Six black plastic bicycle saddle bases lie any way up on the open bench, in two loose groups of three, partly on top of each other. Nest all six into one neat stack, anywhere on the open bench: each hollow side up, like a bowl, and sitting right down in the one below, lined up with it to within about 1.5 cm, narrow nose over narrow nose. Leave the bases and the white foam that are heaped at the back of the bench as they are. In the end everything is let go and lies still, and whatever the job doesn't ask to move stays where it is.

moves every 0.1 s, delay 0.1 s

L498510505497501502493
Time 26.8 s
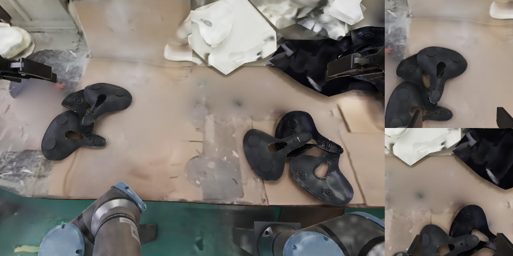C563 R584588327500588547600501498087 L402590331503589546600499496088

L497519510493501503493
L492542521485503507493
L489562531478505509490
L486580540472506512500
L484591546467508513500
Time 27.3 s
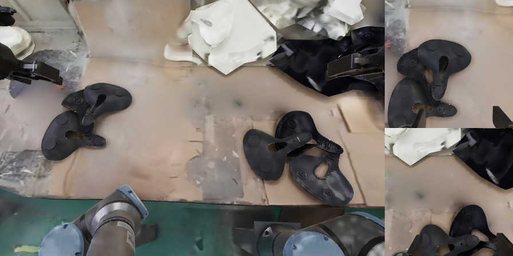C563 R584588327500588547600501498087 L401598335499593536600503494080

L484598550465508514500
L483600552463509514500
L484600546466508512500
L484598540469508510500
L487582528478506507500
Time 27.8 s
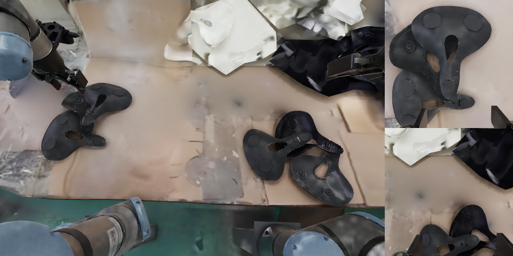C563 R584588327500588547600501498087 L396627349488599501598512483077

L489567517485504505500
L493545509492502503500
L495527505496501502500
L498515502
L499508501
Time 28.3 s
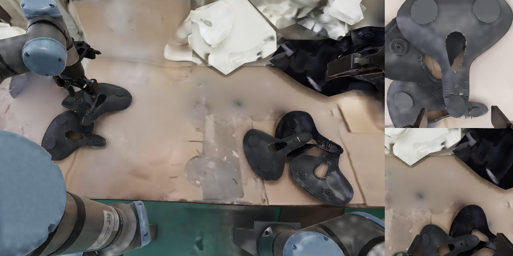C563 R584588327500588547600501498087 L393645354483598487596514477077

L500504500
L500502500
hold
hold
hold
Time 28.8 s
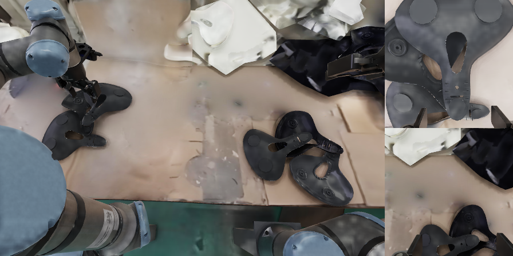C563 R584588327500588547600501498087 L392647355482597486596514477077

hold
L499507501496500501500
L499515502492499501500
L497532501487499503500
L494547500484498504500
L492555496486498503500
L490558492489499503500
L491551490493499501500
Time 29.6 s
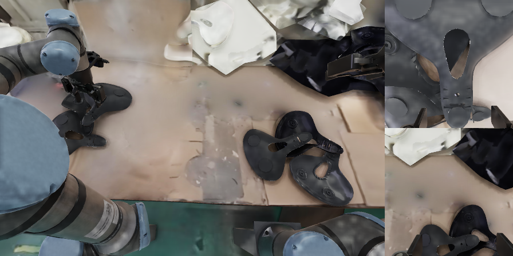C563 R584588327500588547600501498087 L391657355480594474596514476077

L492544489496500501500
L493532490
L494523492
L496515495
L497509497
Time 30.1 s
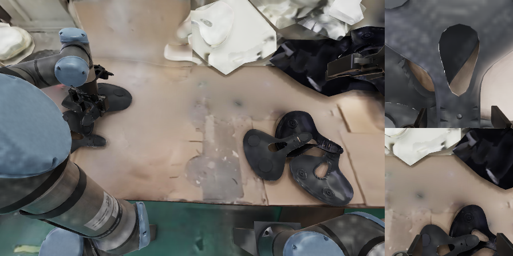C563 R584588327500588547600501498087 L389669352479593470596514476077

L498505499
L499502499
hold
hold
hold
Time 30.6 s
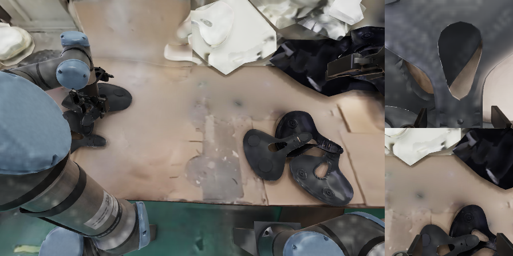C563 R584588327500588547600501498087 L389671351479593470596514476077

hold
L500500500500500500460
L500500500500500500460
L500500500500500500460
hold
R500499500 L500500500500500500460
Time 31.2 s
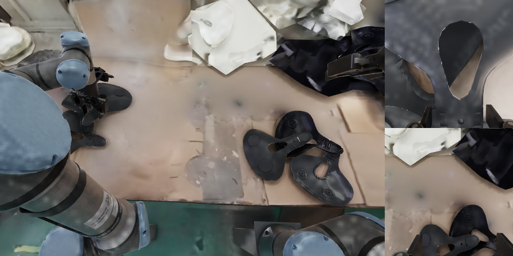C563 R584588327500588547600501498087 L389671351479593470596514476064

L500500500500500500460
L500495501497500500460
L500489502494500501460
L501474507486500503490
L502461511478500505490
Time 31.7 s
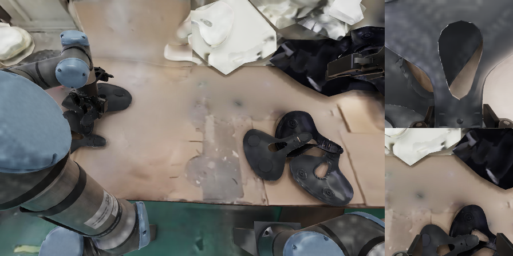C563 R584588327500588547600501498087 L388670351478592468596514476061

R490501500501501504500 L504447518469500507490
R481503501503502508500 L505437524462500508490
R457505502506505519500 L507433531458500509490
R437507502509508528500 L508432536456500509490
R417508503510510538500 L513434534459500505490
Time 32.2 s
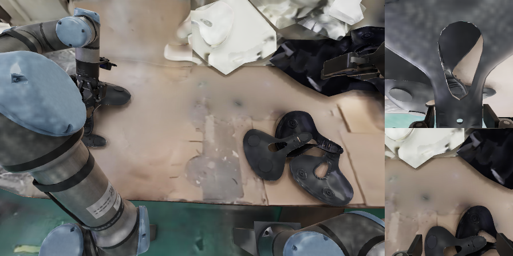C563 R579588327495587550600507497087 L389655357473576440595512472061

R404509503510511544500 L517436531463499501490
R396509502509510548500 L533438515470494487490
R392509502507509551500 L548440501475489475490
R390509501505507552500 L565442486482482461490
R389509500503506553500 L578443476486477451490
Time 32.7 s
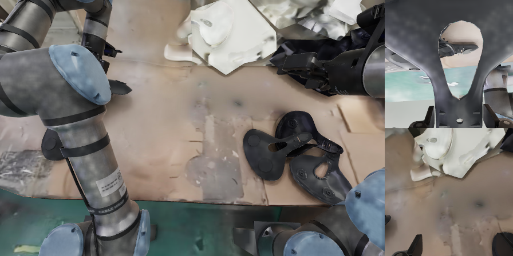C563 R551591329466572561586550489087 L397636363479550416596496473061

R389509499501503554500 L585444470491472445490
R389509499499502554500 L590444468495470442490
R390509498497499553500 L592442467499467441490
R392509498495497553500 L592442467503466441490
R397509498494495550500 L592442467506463443490
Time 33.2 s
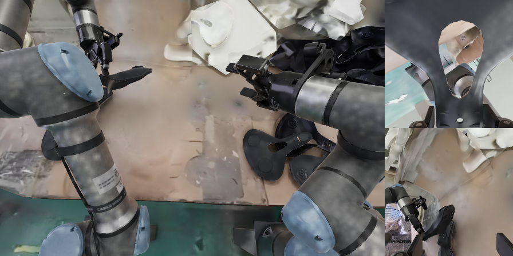C563 R517593331436542564546588488087 L422620354529538412582443502061

R400509499493493548500 L592443468509462444490
R408508504493493540500 L589444469512460447490
R415508509494493533500 L587446469513459450490
R432508511496495523500 L573454474512464459490
R448505513497497515500 L559463479511470467490
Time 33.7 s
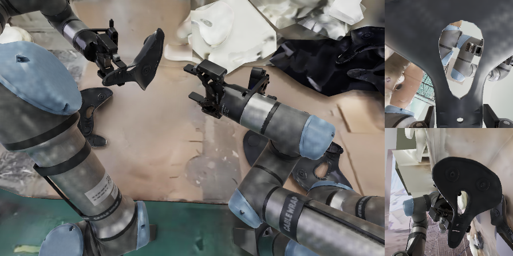C563 R489595333420513559504599484087 L449603343575512435532407519061

R467504510499498508500 L539475487507479479490
R481503507499499504500 L524485492505487487490
R490502504 L513492496503493494490
R495501502 L506496498501496497490
R497500500 L503498499
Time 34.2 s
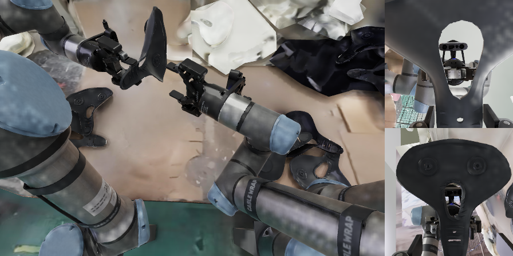C563 R479596336418506557495598483087 L461595339588498453506401516061

hold
hold
hold
hold
hold
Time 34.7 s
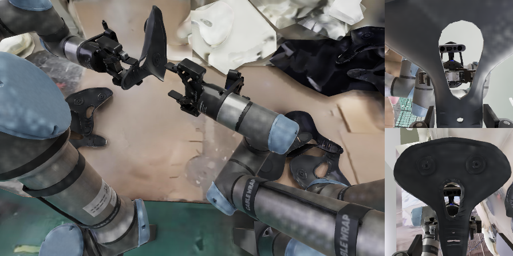C563 R478596336418506556495598483087 L461595339589497455505401516061

hold
R496500504
R491500507
R478500515500501500500
R467500522500502499500
R461500526
R458501528
R463501525
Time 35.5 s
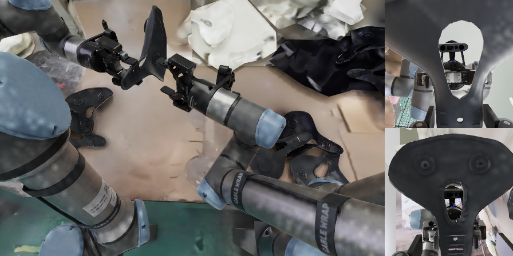C563 R471596340418506557495598483087 L461595339589497455505401516061

R468502522
R476502516
R482502512
R489501508
R493501505
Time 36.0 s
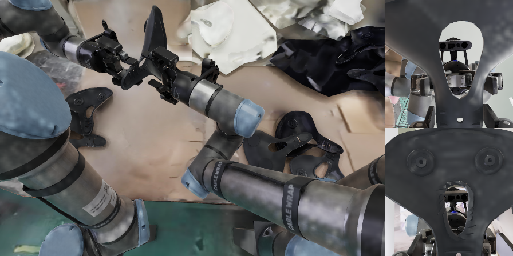C563 R462596346419506558495598483087 L461595339589497455505401516061

R496501503
R498501502
hold
hold
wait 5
R500500500501501500460
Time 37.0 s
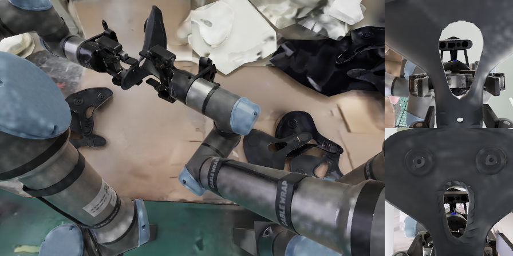C563 R461596348419507558496598483087 L461595339589497455505401516061

R500500500501501500460
R500500500500501500460
hold
R500500499500500500460
R500500499500500500460
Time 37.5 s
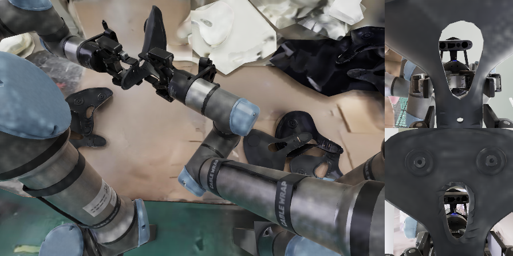C563 R461596348419506559496598483071 L461595339589497455505401516061

R500500499500500500460
R500500499500500500460
L500500500500500500526
R500500500 L500500500500500500526
L500500501500500500526
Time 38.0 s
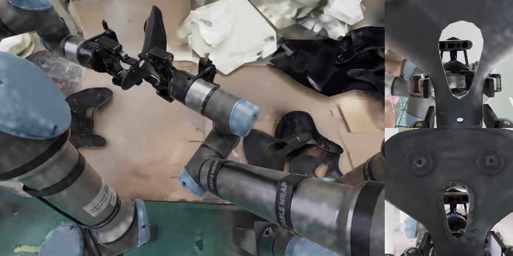C563 R461596348419506559496598483071 L461595339589497455505401516061

L499500501500500500526
R503499498 L493500504500500500524
R508499495 L487500507500500500509
R514508489501501493490 L470503514501500502500
R519517483501502487490 L455506520501501504500
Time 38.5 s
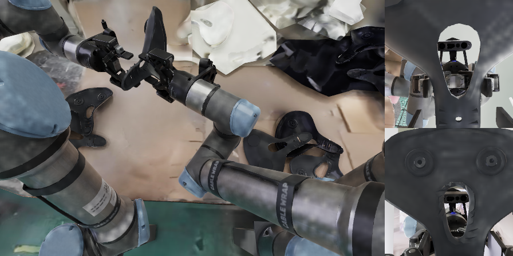C563 R462596347419507559496598483071 L460595340589497455505401516086

R519539479502503471490 L440517522502502515500
R518558476503504458490 L429527523502502526500
R515574475503503446490 L423540520504502540500
R514585474502501439490 L418549517505501551500
R513591474500497434490 L416556515507499559500
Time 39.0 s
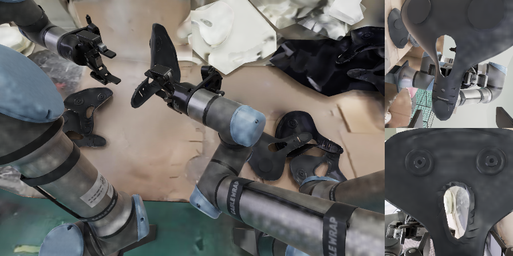C563 R466609341427530561526595484071 L443601346587515453523404514086

R514593474498493432490 L414558514508497564500
R514594473495489432490 L413560515510494566500
R513592473493486433490 L412560515511491566500
R513590474489483436490 L412559515514489565500
R512589474486482438490 L412558515517487565500
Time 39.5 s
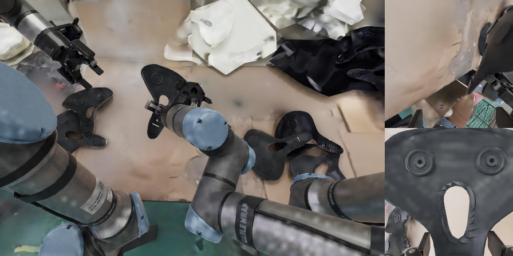C563 R469638333460574554582555485071 L418619350560568458577436507086

R511575479486484448490 L413558514519485563500
R509561482487486458490 L414557514522485562500
R506540488490490472490 L423558512521485554500
R503524493494494483490 L432558509520487547500
R501512496496497491490 L450551505515490533500
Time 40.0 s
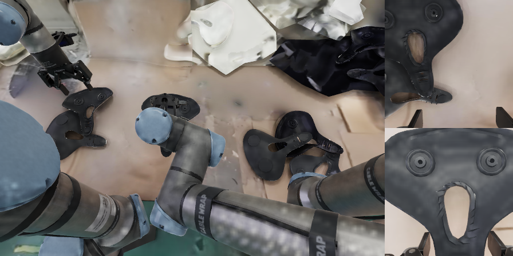C563 R472659327496592539600507495071 L393638354509598480599493512086

R500506499498498495490 L465544502510494522500
R500502500 L480530500506496513500
R499501500 L489519499503498507500
L495510499502499503500
L498506499
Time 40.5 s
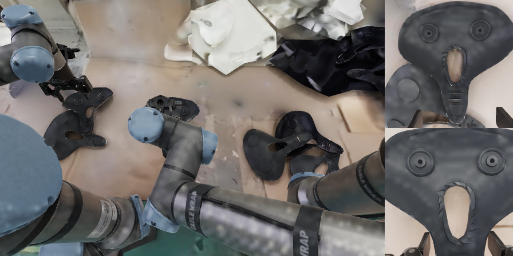C563 R472661326501593537600500498071 L382649355487599491597515520086

L499503499
hold
hold
hold
hold
